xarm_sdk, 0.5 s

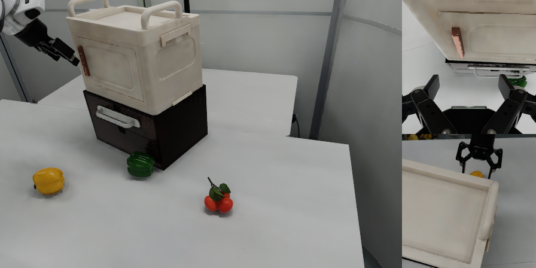R 762 180 351, 57 -8 -82, -15 -99 -1, 89. Camera 144 -568 662, 74 38 -56, 42 -90 -5
arm.set_servo_cartesian([761.5, 180.3, 350.7, -179.5, -35.4, -8.9])
arm.set_gripper_position(850)

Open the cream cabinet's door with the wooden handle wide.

arm.set_servo_cartesian([791.3, 195.2, 356.1, -180.0, -39.4, -10.8])
